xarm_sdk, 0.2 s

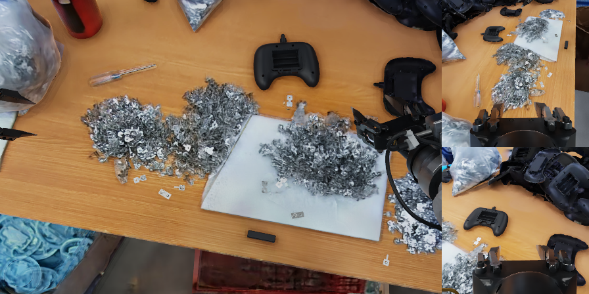R 577 -224 98, 65 37 -66, 50 -87 1, 61. L 435 311 151, 22 -67 -71, -95 -31 -1, 51. Camera 164 -43 1038, 30 5 -95, 18 -98 0
right.set_servo_cartesian([576.7, -223.8, 98.2, 179.2, -48.8, 30.7])
right.set_gripper_position(591)
left.set_servo_cartesian([435.0, 311.4, 151.2, -179.5, -44.6, -72.2])
left.set_gripper_position(495)

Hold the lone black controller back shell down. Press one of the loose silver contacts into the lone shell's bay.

right.set_servo_cartesian([595.6, -203.2, 89.3, 179.0, -45.7, 31.8])
right.set_gripper_position(538)
left.set_servo_cartesian([433.7, 293.6, 142.8, -178.4, -40.7, -76.4])
left.set_gripper_position(486)
